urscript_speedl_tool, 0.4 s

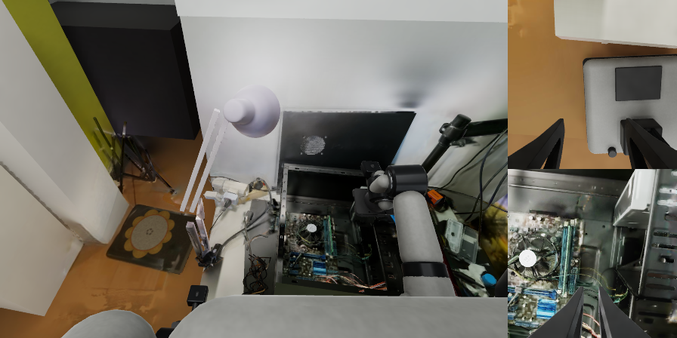R 304 596 413, 0 92 38, 100 2 -3, 13. L -136 742 133, 2 97 26, 100 -1 -4, 50. Base. Camera 803, 0 72 69, 100 0 0

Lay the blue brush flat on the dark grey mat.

speedl(in_tool([-0.019, 0.197, -0.088, 0.08, 0.14, -0.25]), a=5) # right
rq_move(197) # right
speedl(in_tool([0.000, 0.000, 0.000, 0.00, 0.00, 0.00]), a=5) # left
rq_move(112) # left
set_base([0.000, 0.000, 0.000])
